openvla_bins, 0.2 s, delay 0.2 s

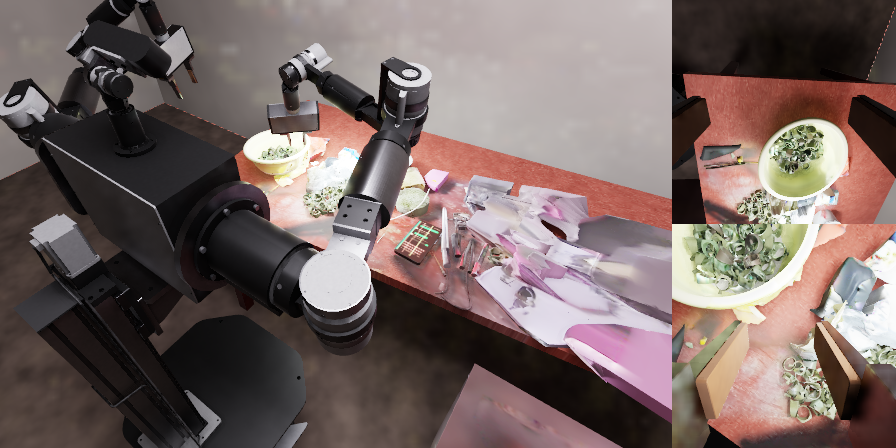R -122 -260 1215, -2 34 94, 99 -10 6, 36. L -480 -440 1242, 9 56 82, 39 -78 49, 74. Camera 872, 0 -71 -70

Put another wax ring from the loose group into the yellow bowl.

160 190 114 108 140 147 121 128 128 128 128 128 128 253
